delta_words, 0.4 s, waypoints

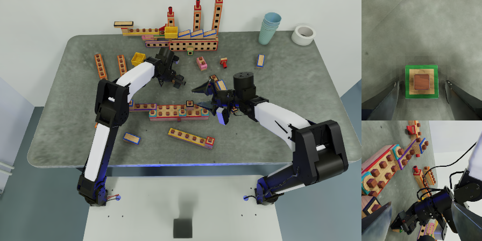R 51 656 455, -90 35 27, -30 -93 21, 65. L -46 809 661, 26 87 41, 84 0 -54, 54. Camera 823, -1 88 48, 100 1 0

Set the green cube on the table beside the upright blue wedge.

R right 0 tipaway 0 open 1 L right 1 up 1 away 2 tipaway 0 close 43
